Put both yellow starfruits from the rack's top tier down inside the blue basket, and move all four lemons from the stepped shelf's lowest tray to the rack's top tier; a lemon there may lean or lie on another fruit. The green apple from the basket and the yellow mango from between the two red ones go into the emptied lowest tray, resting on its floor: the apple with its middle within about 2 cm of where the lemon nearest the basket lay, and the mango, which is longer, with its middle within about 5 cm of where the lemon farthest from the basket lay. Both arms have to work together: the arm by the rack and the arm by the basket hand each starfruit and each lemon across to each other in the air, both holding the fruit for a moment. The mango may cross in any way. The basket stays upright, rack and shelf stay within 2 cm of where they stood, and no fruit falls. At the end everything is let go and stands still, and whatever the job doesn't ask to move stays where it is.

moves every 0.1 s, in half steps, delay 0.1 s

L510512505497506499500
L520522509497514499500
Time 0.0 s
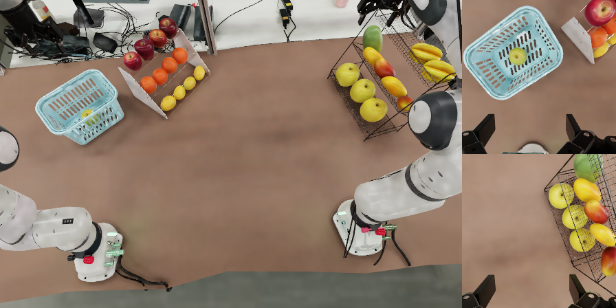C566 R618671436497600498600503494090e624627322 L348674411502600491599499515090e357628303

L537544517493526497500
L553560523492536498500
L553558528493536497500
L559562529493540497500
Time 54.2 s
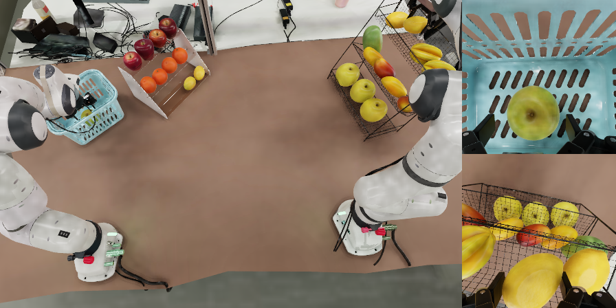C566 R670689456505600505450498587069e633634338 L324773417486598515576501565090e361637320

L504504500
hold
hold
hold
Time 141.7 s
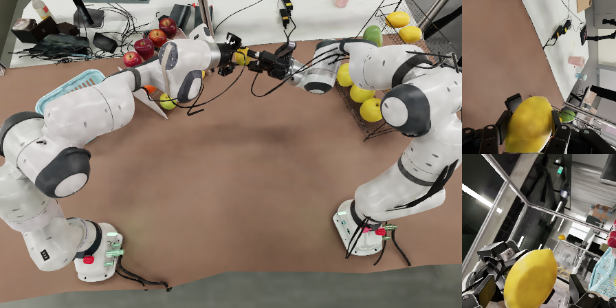C566 R506690425406466509473587541090e613635338 L509692427555560558528421555057e396638306

R503496498
R503496498
R503496498
R503496498 L496500498
R503498498 L496500498
R503498498 L496500498
R503498498 L496500498
R502498496 L496502498
R502496496 L496502498
R501498497 L498502497
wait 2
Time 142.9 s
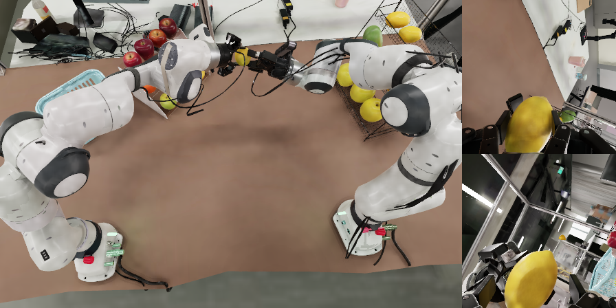C566 R506690425406466509472587541090e613635338 L508692426555560558529422555057e396638306

hold
R501500497502500499460
R501500497502500499460
R501500497500500500460
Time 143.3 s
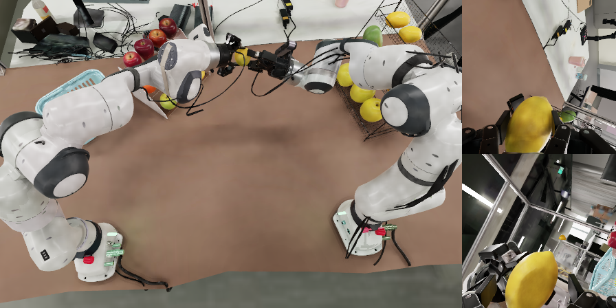C566 R506690425406466509472587541082e613635338 L508692426555561558529422555057e396638306

R501502497500500500460
R501502497500500500460
R501502497500500500460
R501502497500500500460
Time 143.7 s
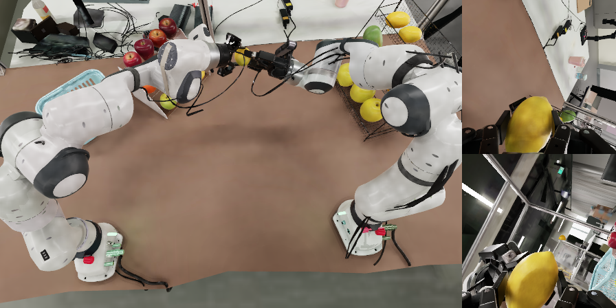C566 R506690425406466509472587541062e613635338 L508692426555560558529422555056e396638306

R501502497500500500460
hold
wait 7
L499500503500500500525
L499500503500500500525
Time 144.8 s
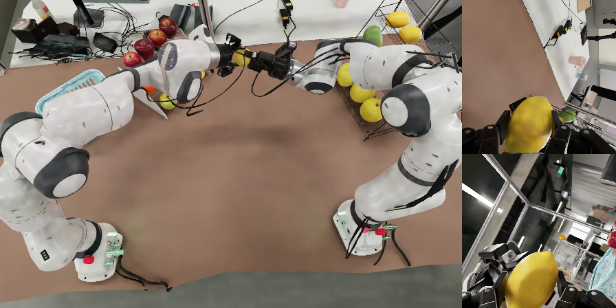C566 R506690425406466509472587541062e613635338 L508692426555561558529422555056e396638305

L499500503500500500525
L499500503500500500519
L499500503500500500510
hold
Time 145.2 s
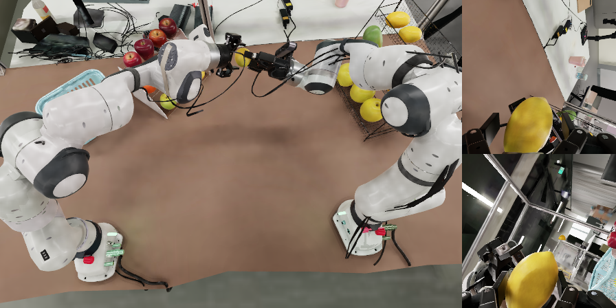C566 R507690424406466509472587542062e613635338 L508692426555561558529422555081e396638305

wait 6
R510502501 L495492496
R519506500 L490486488
R537512498499498498490 L481480481
R554516496 L471476473499502503500
R577514491508492490490 L455504486499506510487
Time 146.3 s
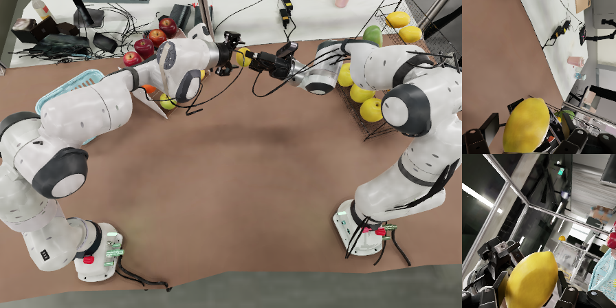C566 R508691425407466510472587542062e614635338 L507690426555560558528421555082e395638305

R592510488513486482490 L445532500502512518487
R590504488514484481490 L444546510503514519488
R591496487516482478490 L446562520502516522500
R587494484517480475490 L452570526502518522500
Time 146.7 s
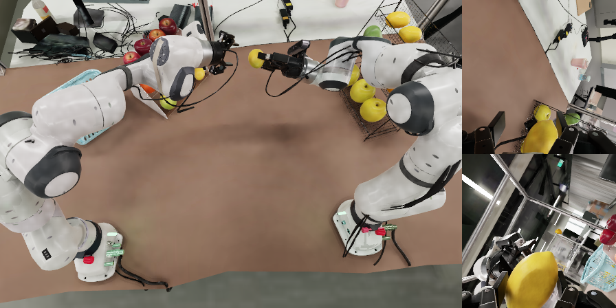C566 R521692425404471504476586546062e618634337 L501692428553563557535423553069e392636305

R587494484518480472490 L457572530503520524500
R588494489518478472490 L462578537505520523500
R590494492518478472490 L462582541505520523500
R591496494519478471490 L466582543505520523500
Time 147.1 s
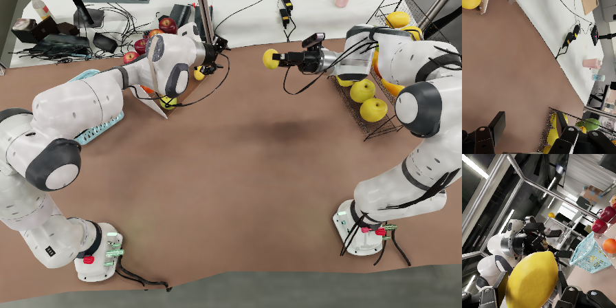C566 R534692422402484493483584552062e621631333 L492702433549568554547427549069e391637309

R592496495519478471490 L468582547505520523500
R592498495518478469490 L470578550507520522500
R592496495518478469490 L472576553507520522500
R593498497518478469490 L474576555508520523500
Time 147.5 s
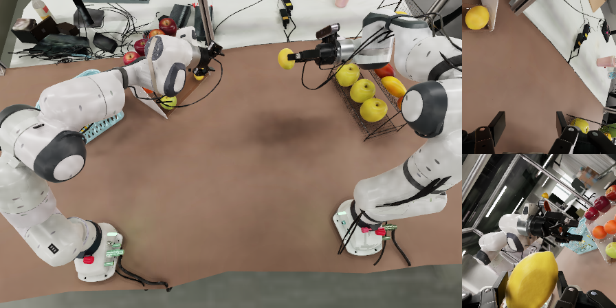C566 R547691421401498483489580559062e624630331 L485714439545573552559432544069e391640314

R594498499518478469490 L474578555508520523500
R595498501518478469490 L475576557509520525500
R597498499518478469490 L473578558509520525500
R598498501519478471490 L471578559510520527500
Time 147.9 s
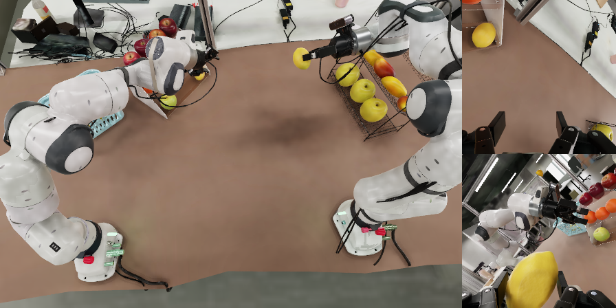C566 R561690420404514475494575566062e627630330 L478725446540576551569438537069e392645320

R598500501519478471490 L470578560510520527500
R601500502519478471490 L471578562511520528500
R601502502521476470490 L469578563513518527500
R602502503522476472490 L469578563514518529500
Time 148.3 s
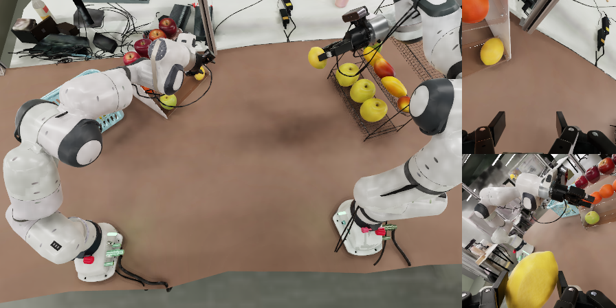C566 R574689419410529468498570572062e629630330 L472736453534579551579447530069e393650326

R603504505522476472490 L467578564514518529500
R604504507522476472490 L467578564515520531500
R605506508522476472490 L468578565515520531500
R608506509522474472490 L468578565515520531500
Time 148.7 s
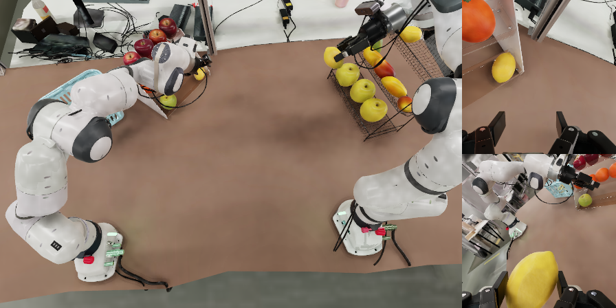C566 R588688417418545464500562578062e630630330 L465747460526581553588457521069e395657331

R609506511522474472490 L469578567518518531500
R607504512522474472490 L471576566518518531500
R610504512522474472490 L474576567518520531500
R613504513522474472490 L480574565519520530500
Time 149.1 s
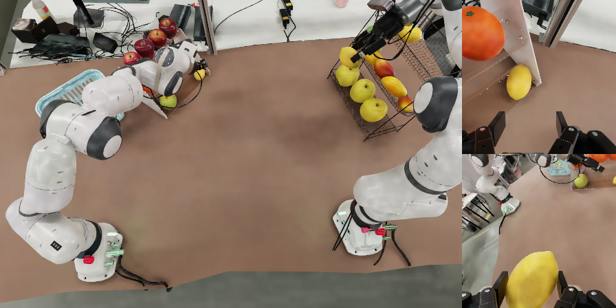C566 R602687416429560462500554584062e631630330 L457758467518582555595470513069e397665335

R610502512520476473490 L483570563519520530500
R610502512520476473490 L496568560517516522500
R613500513519476471490 L507566555514514515500
R609500511519476471490 L515562552512510511500
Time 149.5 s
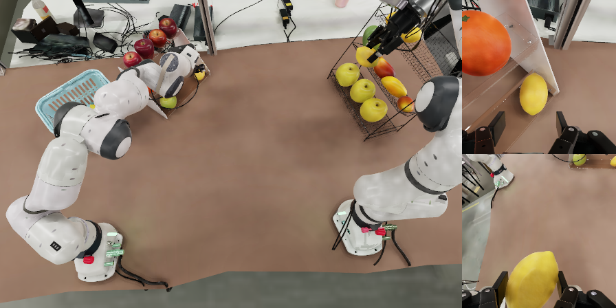C566 R616686416442573463498545590062e632630329 L452769474511581558598482506069e400674339

R611498510519474471490 L516546544512510507500
R611496510520474473490 L515530535509508503500
R610494508520476473490 L515516526507506503500
R610492508520476473490 L511506521507506503500
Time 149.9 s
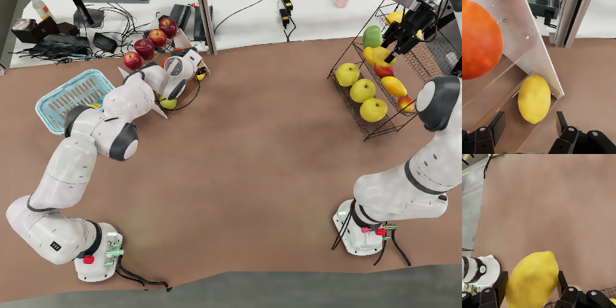C566 R631686416457583464494537593062e632630329 L453775478510580560599485504069e401682342

R614492510522476472490 L509502518506506501500
R610494512524476470490 L506504513504506502500
R610494512524476470490 L505506511504504502500
R612494511524476470490 L505508508
